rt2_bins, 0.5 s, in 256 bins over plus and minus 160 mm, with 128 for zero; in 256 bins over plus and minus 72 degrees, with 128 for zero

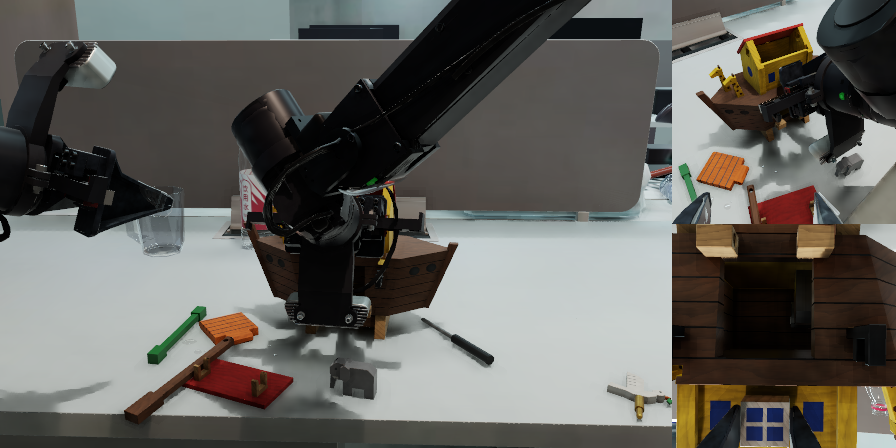R 407 -4 124, 89 -13 -43, 14 99 0, 23. L 254 162 199, 71 -63 -32, -66 -75 -2, 50. Camera -223 -18 306, 96 4 -26, 4 -100 0

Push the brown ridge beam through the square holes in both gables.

0 115 128 133 129 128 127 144 139 125 87 147 173 141 152
